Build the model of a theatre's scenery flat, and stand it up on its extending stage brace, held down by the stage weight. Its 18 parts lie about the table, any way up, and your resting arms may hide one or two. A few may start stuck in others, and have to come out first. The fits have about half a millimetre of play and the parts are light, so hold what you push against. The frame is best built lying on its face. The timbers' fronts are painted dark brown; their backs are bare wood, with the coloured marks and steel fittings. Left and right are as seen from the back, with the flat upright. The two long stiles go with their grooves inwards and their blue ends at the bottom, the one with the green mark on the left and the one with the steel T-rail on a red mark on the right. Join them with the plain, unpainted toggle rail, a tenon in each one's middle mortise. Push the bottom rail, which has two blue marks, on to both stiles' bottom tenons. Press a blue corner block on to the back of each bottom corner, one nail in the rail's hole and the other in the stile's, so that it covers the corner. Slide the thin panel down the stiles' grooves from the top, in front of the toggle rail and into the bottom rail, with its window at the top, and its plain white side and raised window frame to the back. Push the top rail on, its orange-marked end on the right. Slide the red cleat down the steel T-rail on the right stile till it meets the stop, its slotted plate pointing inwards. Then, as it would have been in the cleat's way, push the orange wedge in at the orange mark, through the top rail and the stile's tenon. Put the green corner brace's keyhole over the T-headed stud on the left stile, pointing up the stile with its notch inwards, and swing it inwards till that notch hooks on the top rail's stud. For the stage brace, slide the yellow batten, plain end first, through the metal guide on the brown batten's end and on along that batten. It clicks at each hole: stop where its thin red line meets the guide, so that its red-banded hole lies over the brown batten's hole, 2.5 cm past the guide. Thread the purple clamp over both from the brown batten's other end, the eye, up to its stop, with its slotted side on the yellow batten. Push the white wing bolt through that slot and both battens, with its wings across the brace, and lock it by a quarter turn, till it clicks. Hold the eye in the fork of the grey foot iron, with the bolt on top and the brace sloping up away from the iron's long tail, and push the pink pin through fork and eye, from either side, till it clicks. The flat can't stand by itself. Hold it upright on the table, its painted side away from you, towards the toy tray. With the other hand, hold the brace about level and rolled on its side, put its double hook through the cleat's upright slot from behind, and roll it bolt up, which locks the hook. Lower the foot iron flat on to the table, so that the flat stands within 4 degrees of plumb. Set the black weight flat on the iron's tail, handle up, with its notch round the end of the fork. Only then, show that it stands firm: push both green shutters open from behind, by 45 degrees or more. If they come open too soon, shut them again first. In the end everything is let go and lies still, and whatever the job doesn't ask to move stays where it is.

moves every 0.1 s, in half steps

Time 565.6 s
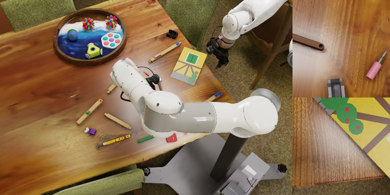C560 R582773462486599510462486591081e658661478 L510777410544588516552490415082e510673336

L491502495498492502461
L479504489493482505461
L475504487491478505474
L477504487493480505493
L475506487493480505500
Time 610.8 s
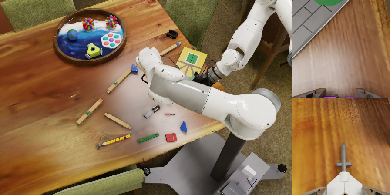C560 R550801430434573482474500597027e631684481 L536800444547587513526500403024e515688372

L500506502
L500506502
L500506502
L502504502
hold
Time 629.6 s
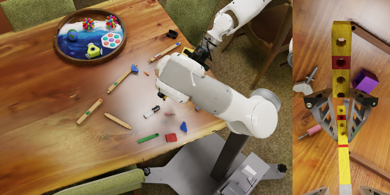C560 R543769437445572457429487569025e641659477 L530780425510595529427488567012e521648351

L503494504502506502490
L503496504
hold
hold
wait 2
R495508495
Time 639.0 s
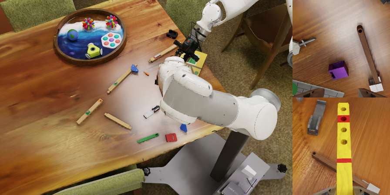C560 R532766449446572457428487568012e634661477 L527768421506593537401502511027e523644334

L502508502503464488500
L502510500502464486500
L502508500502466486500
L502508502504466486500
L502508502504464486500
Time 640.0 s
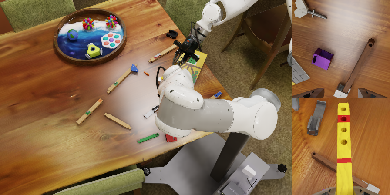C560 R532766449445572457428487568012e634661477 L526772421501589545421528446027e519652328

L502508500504466484500
L502508502504466484500
L500508502504468486500
L500504502503482492500
L502504500503484490500
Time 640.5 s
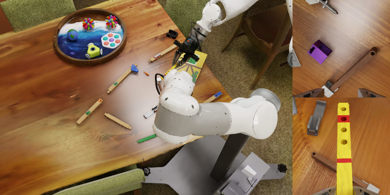C560 R532766449445572457428487568012e634661477 L526774421499588548441538429027e517656325

L500504502505476489500
L502506502503478490500
L504506500503482490500
L500504502503480490500
L500506500503478490500
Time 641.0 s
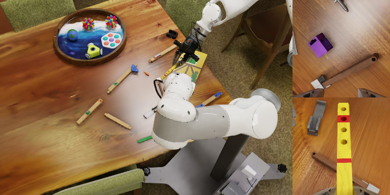C560 R532766449445572457428487568012e634661477 L526775421497587550460545420027e516660323

L502502502503486492500
L502504500503486492500
L500504502503482490500
L502504502503480488500
L500500504503486492500
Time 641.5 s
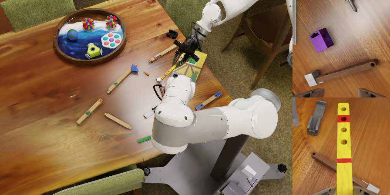C560 R532766449445572457428487568012e634661477 L525776421496586551477549416027e515663321

L502502504503486492500
L500504504505482491500
L502504502505482489500
L502502502503486492500
L502500504502494498500
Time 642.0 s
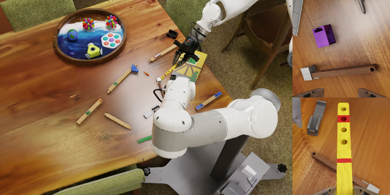C560 R532766449445572457428487568012e634661477 L525777421495585553492553415027e515666319

L502498504
hold
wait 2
L500502502503486492500
L498506502506472485500
L500508500506468481500
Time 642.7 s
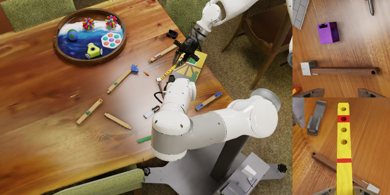C560 R532766449445572457428487568012e634661477 L525778421494583555507555417027e515669318

L500508500506468481500
L500506502506468481500
L500506502508468481500
L500506502508468481500
L500508500509468479500
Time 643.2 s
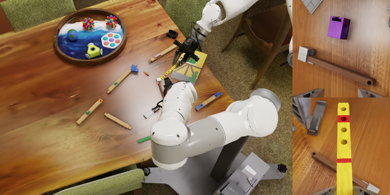C560 R532766449445572457428487568012e634661477 L525779422492581558537556426027e514675315

L498506502508470481500
L498508500506472483500
L500506500506474483500
L498506500506474483500
L498506500506474483500
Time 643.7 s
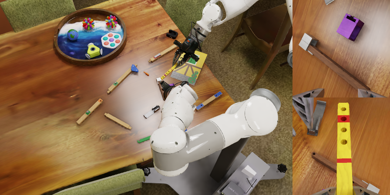C560 R532766449445572457428487568012e634661477 L524781422490579561566551445027e515681311

L498506502508474483500
L496506500508474483500
L496506500508476483500
L496506502508476483500
L496506500506474481500
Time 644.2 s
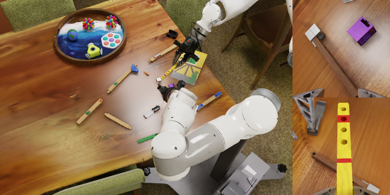C560 R532766449445572457428487568012e634661477 L524783422488576564584542466027e516685309

L496506500506474481500
L494506501508474483500
L494508499508474483500
L496508498508476483500
L496506500503486490500
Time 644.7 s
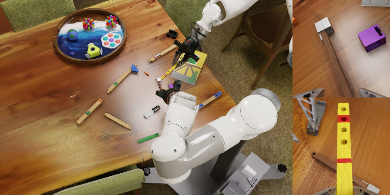C560 R532766449445572457428487568012e634661477 L523784422486574566595529488027e516687308

L496506500503488490500
L496504502506484487500
L494506497505484489500
L494504499505484489500
L496506498506484487500
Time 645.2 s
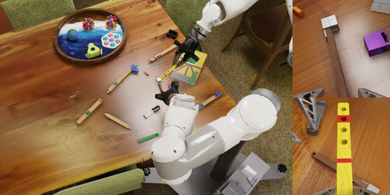C560 R532766449445572457428487568012e634661477 L523785422485572568598520500027e516688308

L496506498505484489500
L494506497504484486500
L496506500506484487500
L496504500505484489500
L498508498504484486500
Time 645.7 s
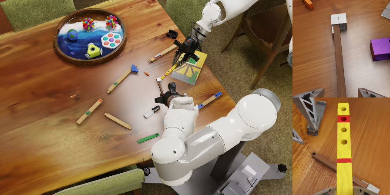C560 R532766449445572457428487568012e634661477 L523786422483571569598508515027e517689307

L498504502506484487500
L494506499505484489500
L498504498503492492500
hold
hold
